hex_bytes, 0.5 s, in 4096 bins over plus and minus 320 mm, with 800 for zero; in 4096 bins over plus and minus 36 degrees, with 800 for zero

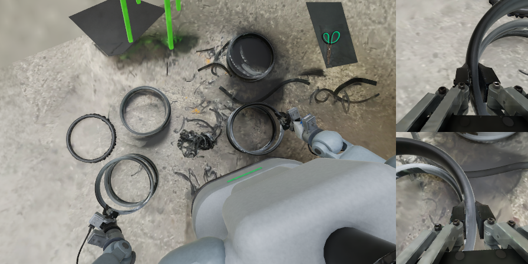R 393 1011 162, -29 81 51, 86 -1 51, 13. L -406 973 -269, -48 81 34, 58 1 81, 12. Camera 1115, 1 100 7, 100 -1 0

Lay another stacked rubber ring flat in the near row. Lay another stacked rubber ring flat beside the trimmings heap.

7F6801807800800800FFF7F9802807800800800FFF
